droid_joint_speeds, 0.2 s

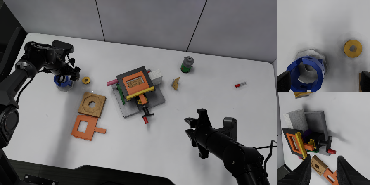R joints 16 70 -46 24 38 67, 284 -178 216, 48 39 -79, -77 -24 -59, 31. L joints 0 118 -89 -1 54 10, 450 311 96, 18 -1 -98, -13 -99 -2, 89. Camera 101 -46 870, 38 6 -92, 16 -99 0

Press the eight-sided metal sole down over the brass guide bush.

[0.00, 0.00, 0.00, 0.00, 0.00, 0.00, 0.69, 0.12, -0.29, 0.50, 0.03, -0.35, -0.21, 0.10]
